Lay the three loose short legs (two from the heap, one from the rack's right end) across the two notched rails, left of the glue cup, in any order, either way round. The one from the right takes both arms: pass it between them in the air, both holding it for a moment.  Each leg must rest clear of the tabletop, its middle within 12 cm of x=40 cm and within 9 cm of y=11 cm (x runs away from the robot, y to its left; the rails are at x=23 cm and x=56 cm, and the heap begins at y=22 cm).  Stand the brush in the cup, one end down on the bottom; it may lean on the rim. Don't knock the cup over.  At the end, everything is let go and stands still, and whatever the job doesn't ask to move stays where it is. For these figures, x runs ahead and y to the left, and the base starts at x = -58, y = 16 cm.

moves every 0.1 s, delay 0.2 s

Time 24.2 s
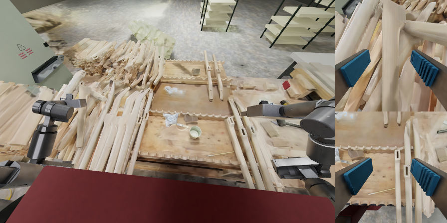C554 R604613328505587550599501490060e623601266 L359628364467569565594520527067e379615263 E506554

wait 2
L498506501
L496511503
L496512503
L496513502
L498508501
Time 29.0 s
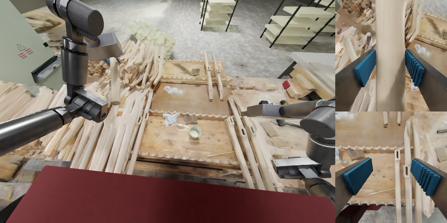C554 R604613328505587550599501490060e623601266 L433577387492579560597492523046e423573313 E506554

L539561502500509501490e503542481
L549572495500512500490e503547475
L557579485500514499490e503550468
L564582473499515497490e503549463
L568579460498516494490e503545459
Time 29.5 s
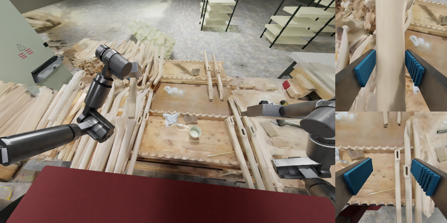C554 R604613328505587550599501490060e623601266 L456610387503578562600493504046e424593302 E506554

L569572449497516492490e503540456
L566563443496514491490e503534456
L562552440495513490490e502528458
L550537446496510490490e501520464
L537524457497507492490e501514472
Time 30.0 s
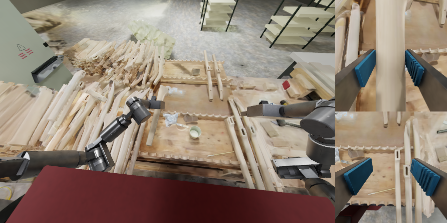C554 R604613328505587550599501490060e623601266 L491646360531579553595478477046e426613282 E506554

L521513474498504496490e501507484
L508504491e501502495
hold
hold
hold
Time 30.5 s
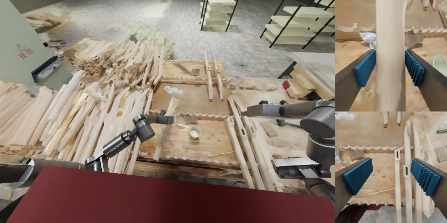C554 R604613328505587550599501490060e623601266 L502653348541577548591470471046e426618272 E506554

hold
L500506499
L499512499
L499513499
L500513499e489500504
L500512499e488500506
L499512499
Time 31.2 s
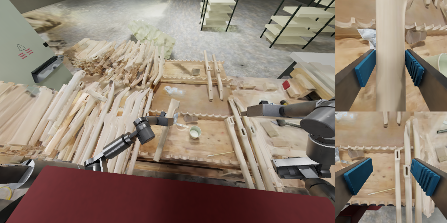C554 R604613328505587550599501490060e623601266 L502658348541577549591469472046e424619271 E506554

L499513499
L500514499
L500513499
L499511499
L499511499
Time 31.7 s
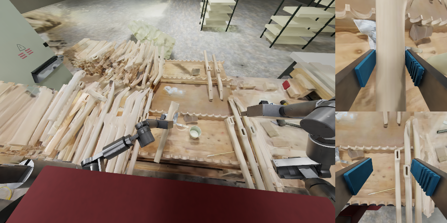C554 R604613328505587550599501490060e623601266 L502666347541577549591470471046e421620271 E506554

L500511499500501500490
L500506500500501500515
L499501500500500500515
L500500500500500500512
hold
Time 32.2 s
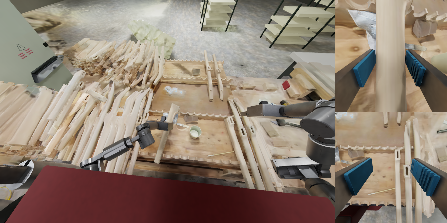C554 R604613328505587550599501490060e623601266 L502669347542577549590470470060e421620270 E506554

hold
hold
L491485501
L482470503499499500500
L477466506499497500500
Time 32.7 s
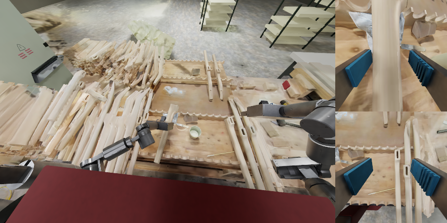C554 R604613328505587550599501490060e623601266 L501666347542576549590469470060e420620271 E506554

L473467508499495500500
L468467512498493499500
L465467514498492499500
L462469514497491500500
L460469515497490499500
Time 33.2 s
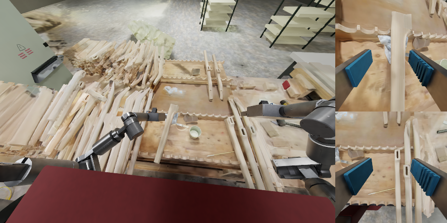C554 R604613328505587550599501490060e623601266 L485648353538578551593468481060e415618276 E506554

L460469516497489499500
L461469515497490500500
L461468515498490500500
L460469515497490499500
L460469515497490499500
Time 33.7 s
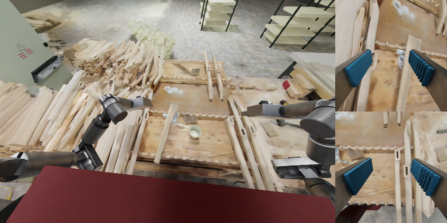C554 R604613328505587550599501490060e623601266 L464631361528580553594466501060e412612285 E506554

L461468515498490499500
L461468516498490499500
L460468516497490499500
L460466516497490500500
L461467515497489500500
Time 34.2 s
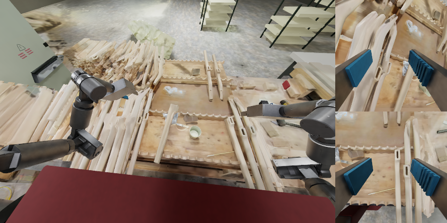C554 R604613328505587550599501490060e623601266 L442614369520582553591465520060e408602297 E506554

L461467515498490499500
L460468515498490499500
L478480509499494499500
L496494502
hold
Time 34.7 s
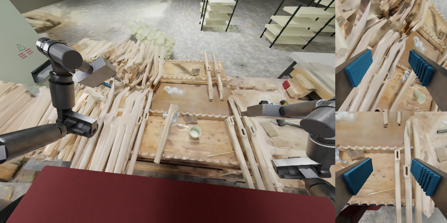C554 R604613328505587550599501490060e623601266 L423598377511584552586465538060e404589306 E506554

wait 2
L498501502e499499500
L493505507499498501500e496497501
L486509514497496501500e493494502
L478513520496494501500e490492503
L471516524496492501500e486490503
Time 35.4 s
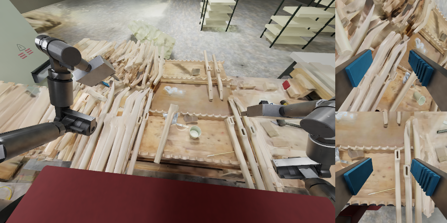C554 R604613328505587550599501490060e623601266 L420601379509586550585467541060e401587307 E506554

L463520525495491501500e484489503
L456523525495489500500e483487503
L451524522496488500500e482487502
L446526518496487500500e482486502
L443527513496486499500e482485501
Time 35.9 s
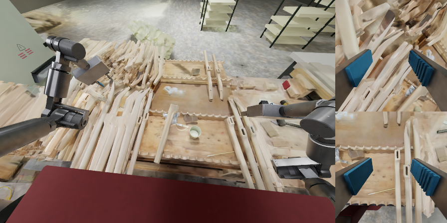C554 R604613328505587550599501490060e623601266 L399613393500590543576472559060e394581309 E506554

L443526508496487498500e483485501
L446523504496488498500e485485501
L452520500497489499500e487487500
L461516498499491499500e489492498
L470513496499493499500e491495498
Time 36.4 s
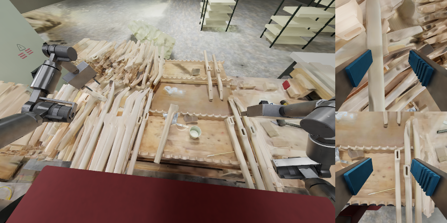C554 R604613328505587550599501490060e623601266 L370626397493593535559475577060e385574309 E506554

L483506497499496500500e495496499
L494501499e498499500
hold
hold
hold
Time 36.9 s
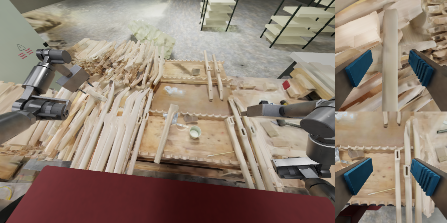C554 R604613328505587550599501490060e623601266 L361630395491594534553476581060e382572309 E506554

hold
L501502501500500500493
L501503501500499500493
L500503501
L501504501
L501504501
L501504501
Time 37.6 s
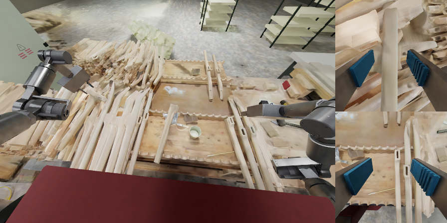C554 R604613328505587550599501490060e623601266 L361631396491594534552476582053e383572309 E506554

L500503500
L501503500
L501504501
L500504501
L500503501
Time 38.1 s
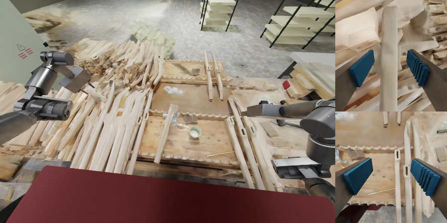C554 R604613328505587550599501490060e623601266 L362633396491594534552476582053e383572309 E506554

L501503501
L501504501
L501504501
L501503500
L500503500
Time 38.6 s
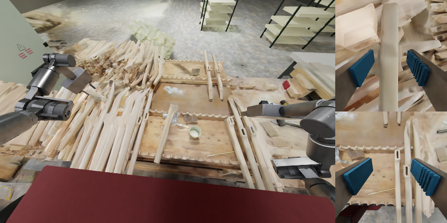C554 R604613328505587550599501490060e623601266 L362635397491594534552476582053e384572309 E506554

L500503501
L501503501
L501504500
L501504501
L501503501
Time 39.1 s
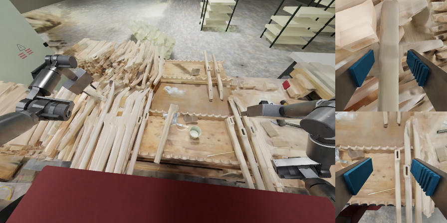C554 R604613328505587550599501490060e623601266 L363637397491594534552476582053e384572309 E506554

L501503501
L500504501
L500503501
L501503501
L501503501
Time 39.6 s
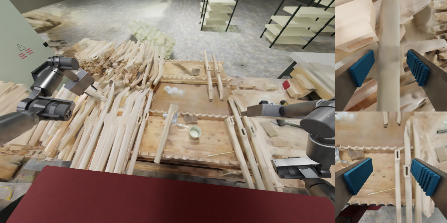C554 R604613328505587550599501490060e623601266 L363639397491594533552476582053e385573310 E506554

L501504500
L501504500
L501503501
L500503501
L500502501
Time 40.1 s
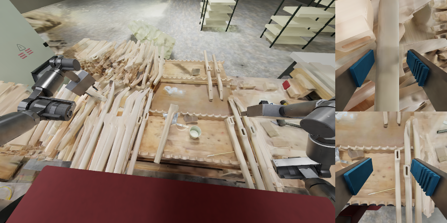C554 R604613328505587550599501490060e623601266 L363641398491594534552476582053e385572310 E506554

L500502501
L501503501
L501503501
L500503501
L500503500
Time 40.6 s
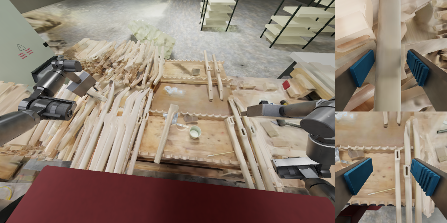C554 R604613328505587550599501490060e623601266 L364643398491594533552476582053e386572310 E506554

L501503501
L501503501
L500500500
L500500500
L500500500
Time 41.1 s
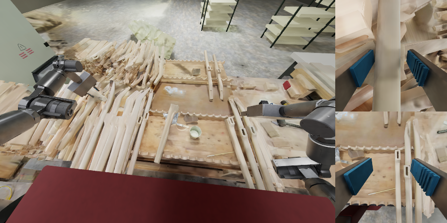C554 R604613328505587550599501490060e623601266 L364643399491594534552475582053e387571311 E506554

L500499499
L501499499
hold
L499500500500500500487
L499501500500499500487
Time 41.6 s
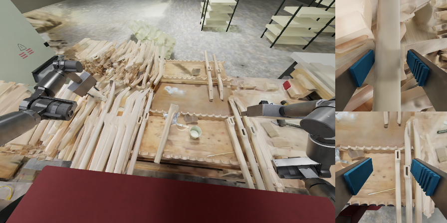C554 R604613328505587550599501490060e623601266 L364643399490593534553475581053e386572310 E506554

L500501500500499500460
L500500500500500500460
L500499500500500500460
L500500500500500500460
hold
